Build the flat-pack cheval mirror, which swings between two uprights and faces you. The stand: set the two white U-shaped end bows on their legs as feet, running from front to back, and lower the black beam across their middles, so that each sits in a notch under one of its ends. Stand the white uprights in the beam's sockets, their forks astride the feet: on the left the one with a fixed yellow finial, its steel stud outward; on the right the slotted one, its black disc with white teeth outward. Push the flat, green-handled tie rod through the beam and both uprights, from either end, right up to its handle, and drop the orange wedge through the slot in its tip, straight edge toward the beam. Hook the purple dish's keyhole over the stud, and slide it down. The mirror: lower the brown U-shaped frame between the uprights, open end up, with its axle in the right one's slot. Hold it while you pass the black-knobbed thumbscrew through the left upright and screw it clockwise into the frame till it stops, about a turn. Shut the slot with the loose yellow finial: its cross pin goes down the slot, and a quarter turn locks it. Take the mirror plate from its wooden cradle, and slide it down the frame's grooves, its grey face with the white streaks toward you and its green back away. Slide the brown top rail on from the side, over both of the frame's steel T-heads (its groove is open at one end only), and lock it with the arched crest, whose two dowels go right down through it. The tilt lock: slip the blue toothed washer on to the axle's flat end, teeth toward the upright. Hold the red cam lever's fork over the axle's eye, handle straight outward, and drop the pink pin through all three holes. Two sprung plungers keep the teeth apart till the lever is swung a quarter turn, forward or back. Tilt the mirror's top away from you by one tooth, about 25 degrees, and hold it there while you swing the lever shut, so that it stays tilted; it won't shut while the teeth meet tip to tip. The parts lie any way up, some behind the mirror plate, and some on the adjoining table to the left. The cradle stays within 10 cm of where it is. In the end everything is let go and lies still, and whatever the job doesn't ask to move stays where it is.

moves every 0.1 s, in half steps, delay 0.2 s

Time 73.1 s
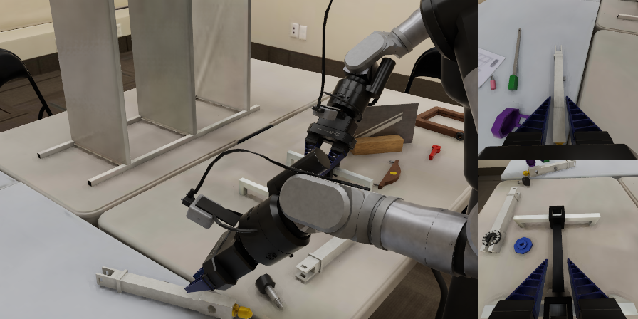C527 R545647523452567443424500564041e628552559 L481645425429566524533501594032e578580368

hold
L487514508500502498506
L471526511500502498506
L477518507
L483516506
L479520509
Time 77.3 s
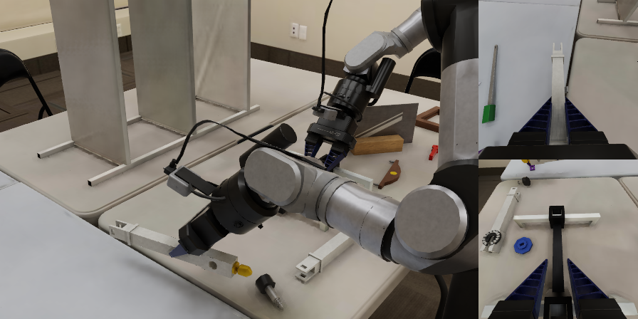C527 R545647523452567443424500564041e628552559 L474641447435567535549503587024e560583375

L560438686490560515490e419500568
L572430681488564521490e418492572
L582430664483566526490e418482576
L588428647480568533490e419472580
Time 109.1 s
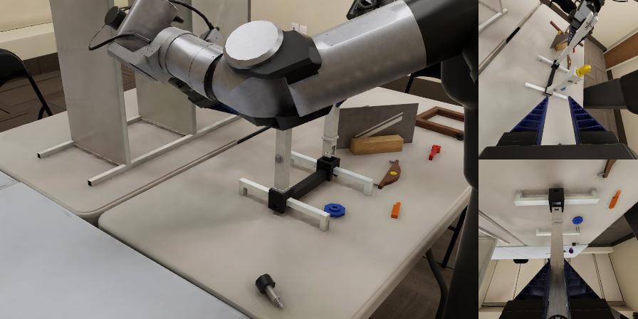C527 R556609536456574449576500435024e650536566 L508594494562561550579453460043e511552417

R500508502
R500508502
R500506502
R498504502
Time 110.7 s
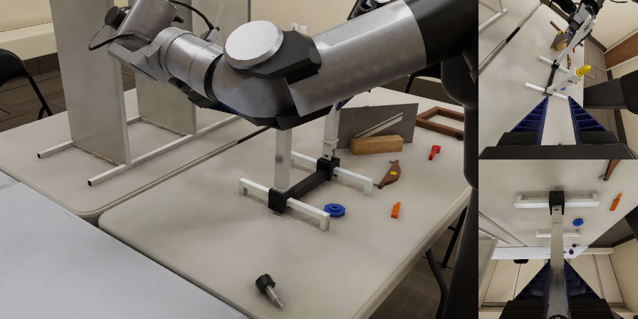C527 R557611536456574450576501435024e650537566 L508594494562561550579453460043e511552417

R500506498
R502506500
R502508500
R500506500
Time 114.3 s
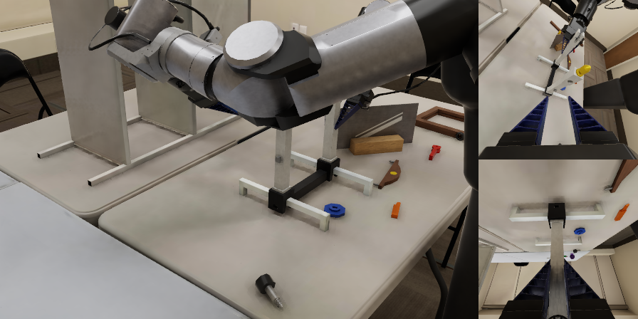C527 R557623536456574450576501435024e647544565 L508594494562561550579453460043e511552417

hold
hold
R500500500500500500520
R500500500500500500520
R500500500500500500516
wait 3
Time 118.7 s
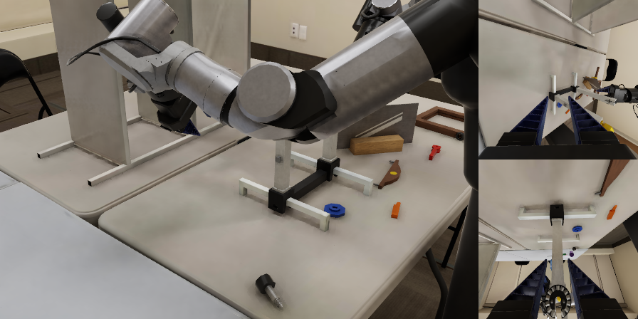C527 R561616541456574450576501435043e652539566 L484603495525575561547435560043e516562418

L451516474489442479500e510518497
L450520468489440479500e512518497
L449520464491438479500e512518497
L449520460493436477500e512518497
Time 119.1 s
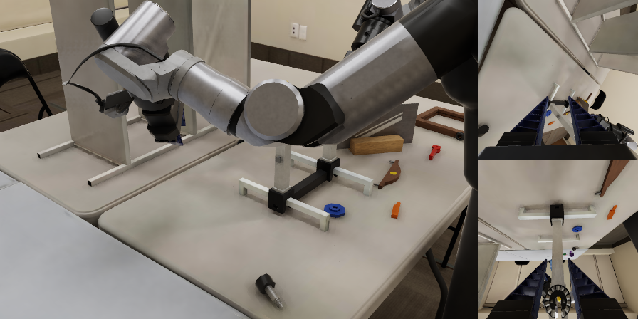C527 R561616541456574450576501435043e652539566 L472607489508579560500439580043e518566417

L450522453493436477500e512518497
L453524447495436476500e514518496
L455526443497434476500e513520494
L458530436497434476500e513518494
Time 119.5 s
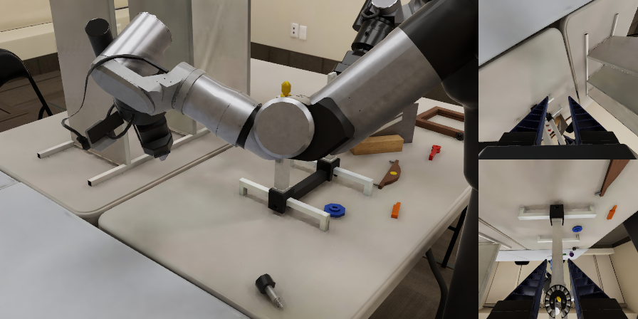C527 R561616541456574450576501435043e652539566 L462611480494583556452448571043e521569417

L462530432497434476500e514518496
L465532428497432476500e516518496
L471532425499434478500e515518494
L477534422499434478500e517518494
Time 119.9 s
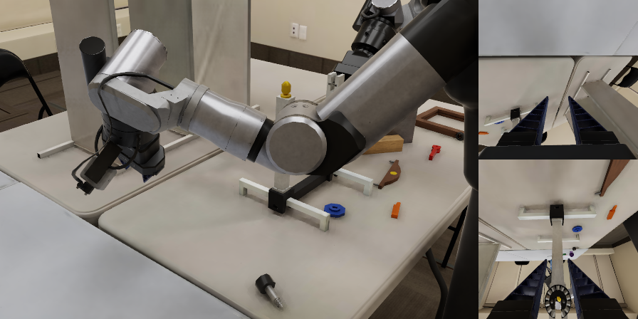C527 R561616541456574450576501435043e652539566 L453618466483586548415463538043e524573416

L482536419499434478500e515518494
L486536419500436480500e515518494
L492536414500436482500e517516494
L496536416500438482500e515516494
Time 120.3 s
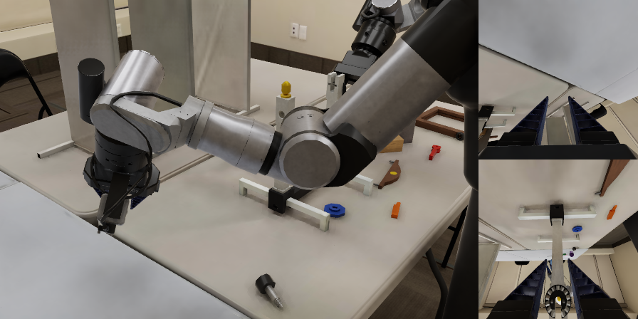C527 R561616541456574450576501435043e652539566 L448624452477590538403477497043e526576415

L502536417500440482500e515514494
L507536419500442484500e516514496
L513536420498444486500e516514496
L515532424498446486500e516514496
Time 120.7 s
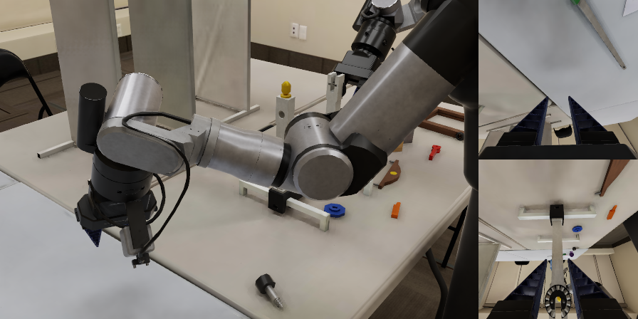C527 R561616541456574450576501435043e652539566 L448633432475594525415491448043e530580414

L518530427499450488500e513510494
L520528431499454490500e513510494
L523528435499456490500e512510497
L521524441499460490500e510508497
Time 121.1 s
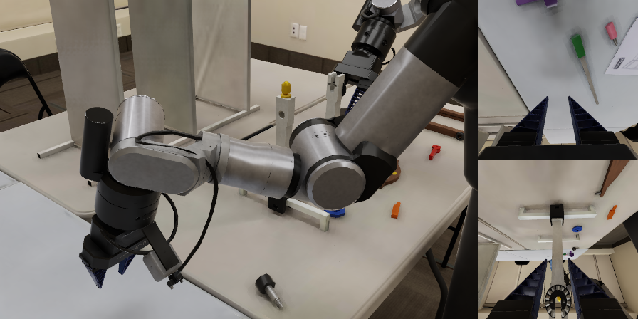C527 R561616541456574450576501435043e652539566 L451639416477596515441498419043e533582413

L522520447499464492500e510506497
L523520453499468494500e510508497
L521518459497472494500e510506497
L516514464497478494500e506504497
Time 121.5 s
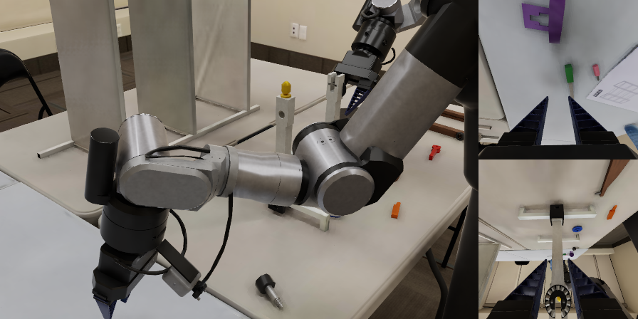C527 R561616541456574450576501435043e652539566 L456644405480598508467500406043e535584413

L513510472500484496500e504502498
L512508480500488498500e504504498
L507504487498492498500e504504500
L503502494e502500500
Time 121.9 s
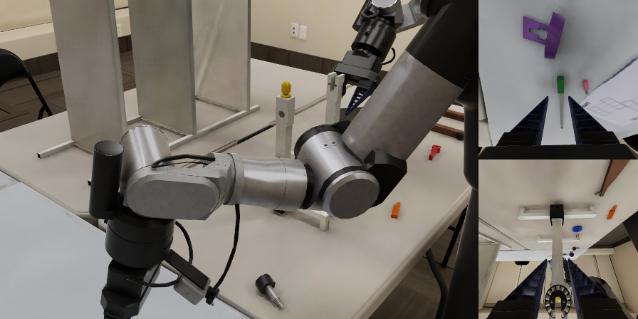C527 R561616541456574450576501435043e652539566 L459647398482598504481501402043e536585412

hold
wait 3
L496516498500502502491
L494528499500502504491
L498530502502502502495
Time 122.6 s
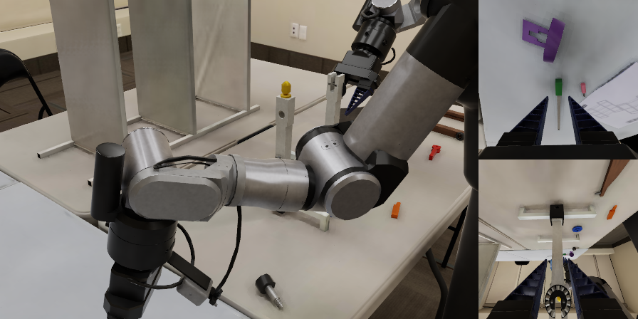C527 R561616541456574450576501435043e652539566 L459648397482598503484500401041e537585412

L498526502
L498522500
L498516498
L498508498
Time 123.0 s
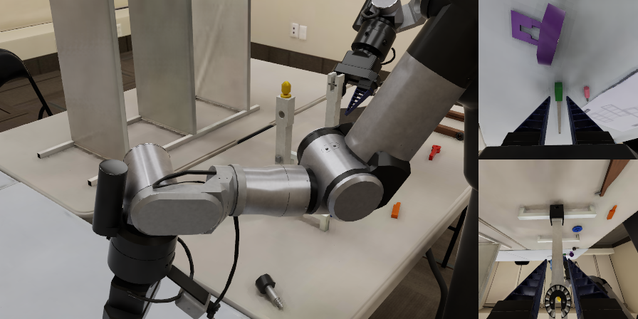C527 R561616541456574450576501435043e652539566 L458653398481598503482500402035e537586412

L498506500
L498508500
L498510500
L496510500
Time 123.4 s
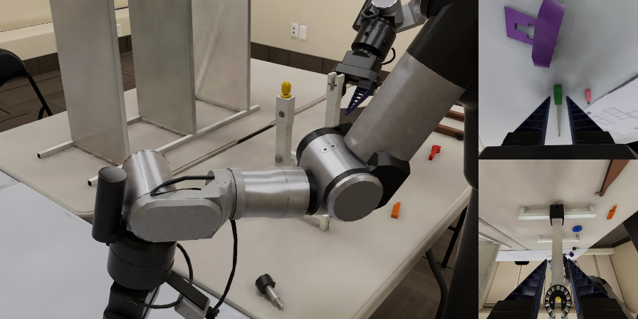C527 R561616541456574450576501435043e652539566 L458655397481598503482500402035e537585412

L496508500
L498504502
L498502502500500500466
L500502502500500500466
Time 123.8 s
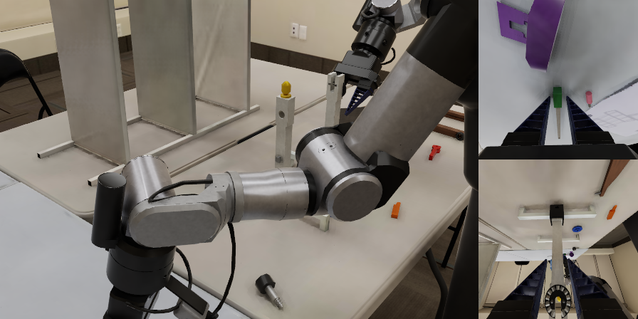C527 R561616541456574450576501435043e652539566 L457657397481598503483500402035e537585411

L500502500500500500481
L500502500500500500485
L502502500500500500485
L502502500500500500485
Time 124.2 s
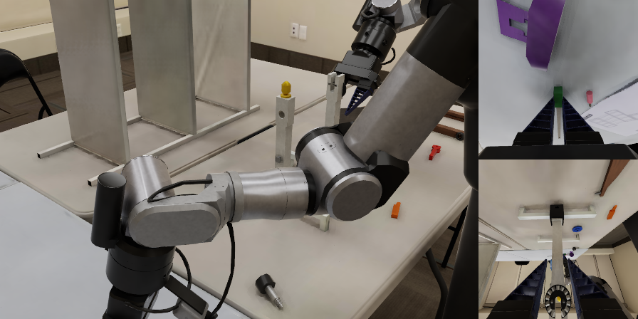C527 R561616541456574450576501435043e652539566 L457657397481598503483500402016e537585411

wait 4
L500476500
L500452500
L494436499
L492432501
L490458501
L490484501
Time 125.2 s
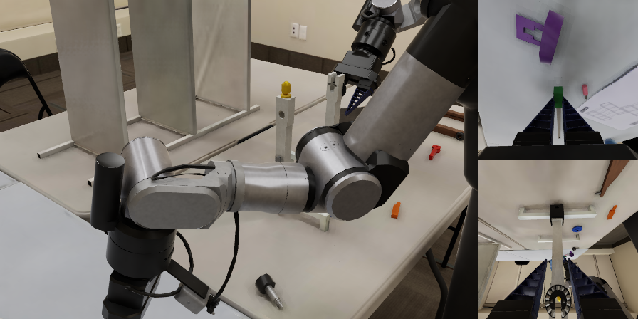C527 R561616541456574450576501435043e652539566 L459648397482598503482500402016e536585412

L496496502
L496496500
L496496500
L496496502
L496496502
L496496500
L496496500
L496496502
L496496502
L496496500
L496496500
L496496502
L496496502
L496496500
L496496500
L496496502
L496496502
L496496500
L496496500
L496496502
L496496502
L496496500
L496496500
L493494507500504502490e496498500
L483488524500516504490e494496499
L467480548499532508490e488492497
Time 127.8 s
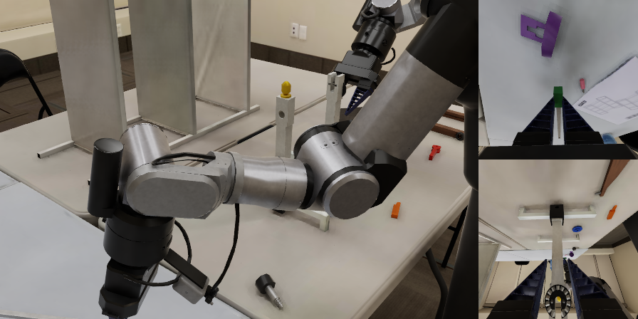C527 R561616541456574450576501435043e652539566 L458645397481598503482500402016e536584412

L460474567497546510490e483488494
L458472586497558510490e479484492
L463474597497568510490e477480493
L476478607495576511490e477480493
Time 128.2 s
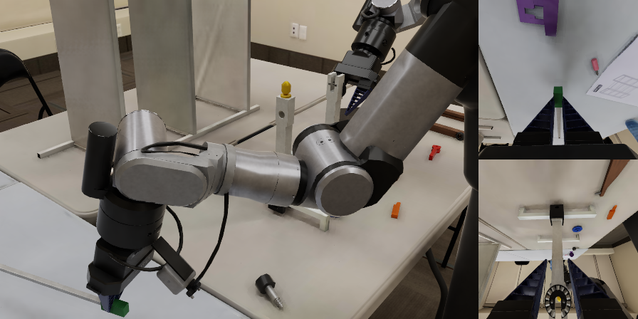C527 R561616541456574450576501435043e652539566 L452642409477597508456497410016e534583411

L491486612493580511490e479480490
L506496606493584507490e477478489
L525508592492584503490e477476489
L538518580492582501490e479476488
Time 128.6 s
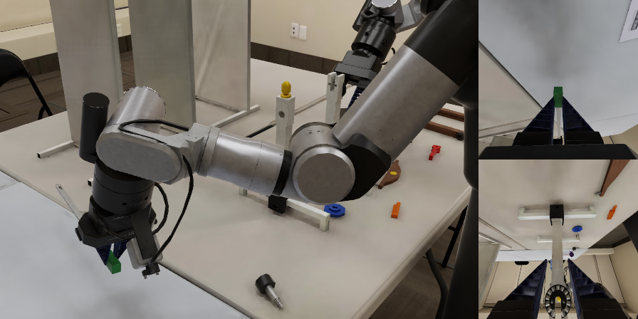C527 R561616541456574450576501435043e652539566 L448638429477596518419491442016e530580410

L550528563492578499490e480478488
L557534540492572497490e484480488
L561538521491566495490e484480486
L561538503491560493490e486480486
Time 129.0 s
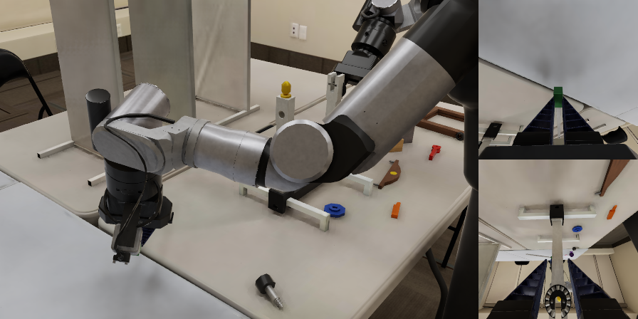C527 R561616541456574450576501435043e652539566 L456642447489596524401488501016e525574407

L555536487493552493490e488482487
L548532478495544493490e490484487
L541528473495536493490e491486489
L531522474495526495490e493488491
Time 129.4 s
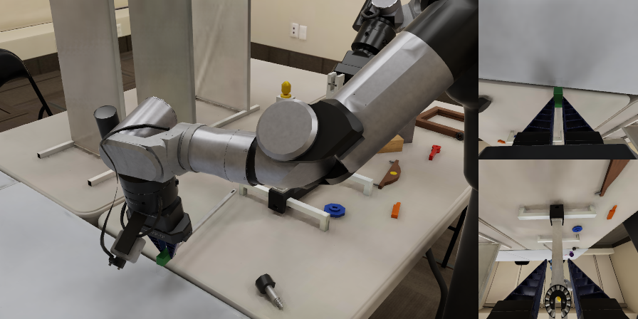C527 R561615541456574450576501435043e652539566 L471651449506598521413495549016e522570404

L520514480498518496490e493490493
L510506485498510498490e496494496
L501500492e498496500
hold
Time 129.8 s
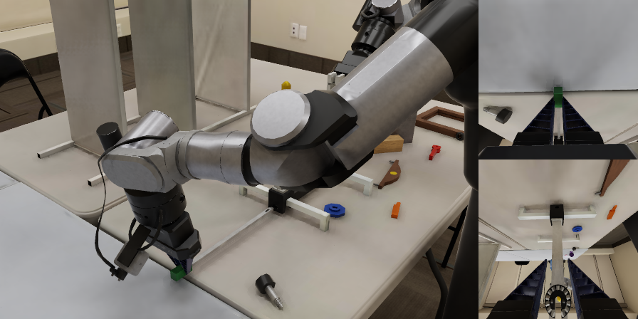C527 R561615541456574450576501435043e652539566 L477655444513598517423499564016e521568402

hold
hold
hold
hold
hold
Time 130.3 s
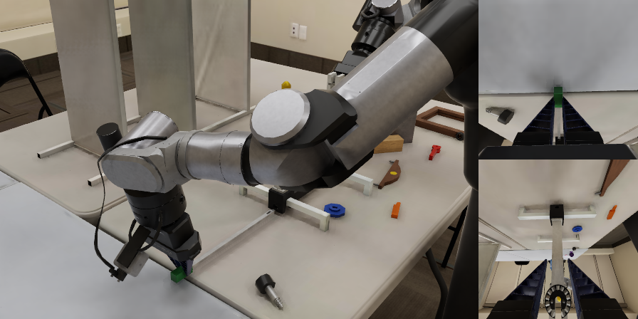C527 R561615541456574450576501435043e652539566 L477655444513598517424499565016e521568402

hold
R500500498504500496500e494492501
R502504498511498489500e482476504
R504504500520496482500e470456505
R507502505524498479500e466444504
R505498511524498483500e472446501
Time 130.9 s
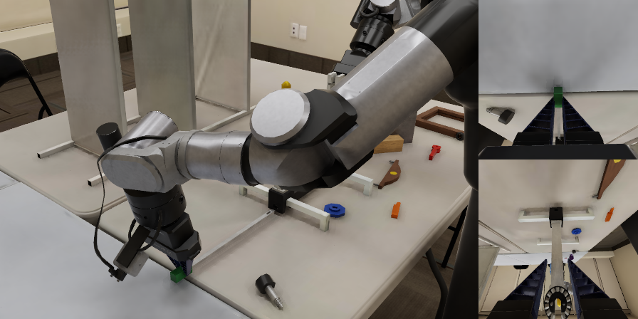C527 R562616541461580454576499435043e650535566 L477655443513598517424499565016e521568402

R505500511517500490500e482464500
R500498504508500497500e494484499
R502502502
hold
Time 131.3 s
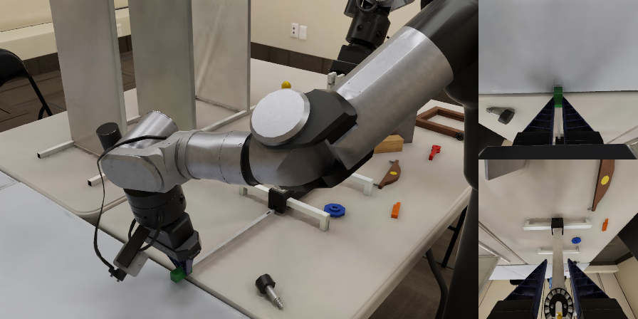C527 R562616543470589465576501435043e645527567 L477655443513598517424499565016e521568402

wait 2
R498512496
R493522491
R493528489
R495518495
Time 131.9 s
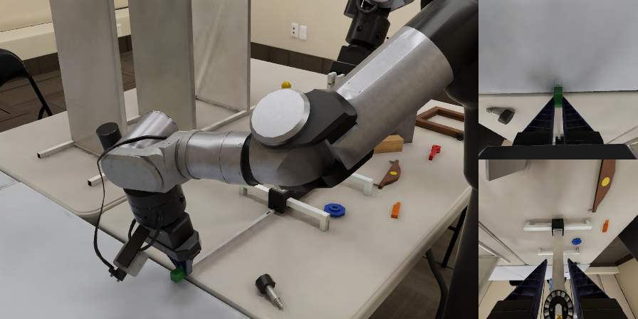C527 R562617543470589466576501435043e644527566 L477655443513598517424499565016e521568402

R495518495
R491522495
R493524493
R493522495
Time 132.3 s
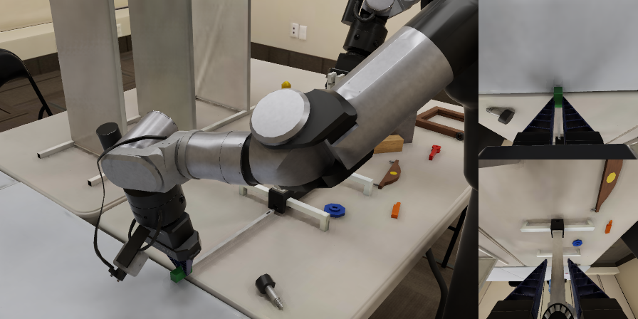C527 R561621541470589466576501435043e642529566 L477655443513598517424499565016e521568402

R495520495
R495518495
R495516495
R496514496
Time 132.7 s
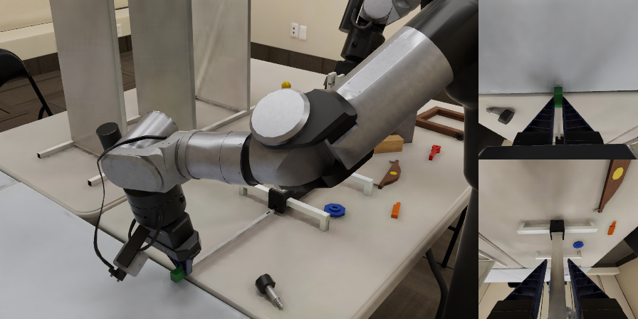C527 R560625540470589466576501435043e640531566 L477655443513598517424499565016e521568402

R496514496
R496512498
R498510498
R498510498
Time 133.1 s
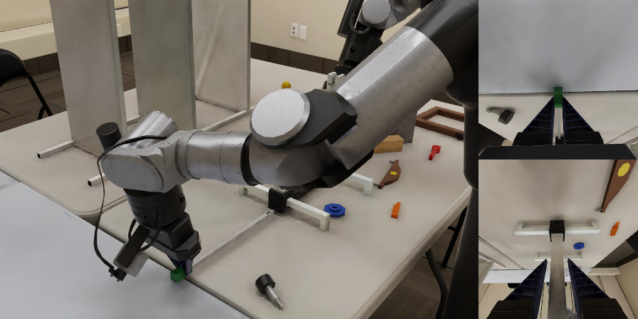C527 R559628538470589466576501435043e639533566 L477655443513598517424499565016e521568402

R498510498
R498510498
R498508498
R498508498
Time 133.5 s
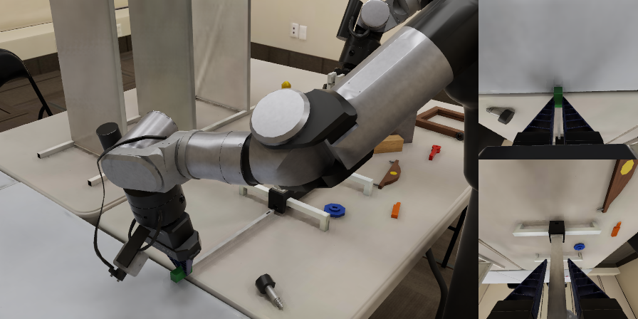C527 R558629538470589466576501435043e638534565 L477655443513598517424499565016e521568402

R498508498
R498510498
R498510498
R498508498
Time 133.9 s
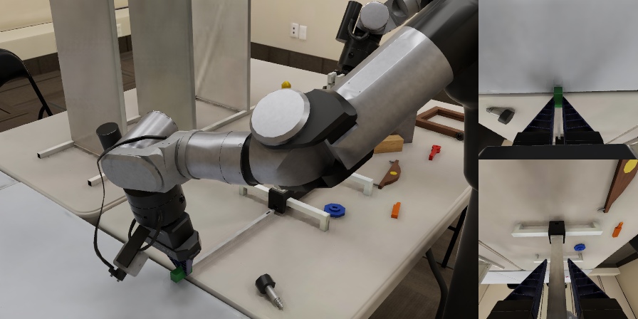C527 R558631537470589466576501435043e637535565 L477655443513598517424499565016e521568402

R496508498
R496510498
R498508500
R500504502500500500460
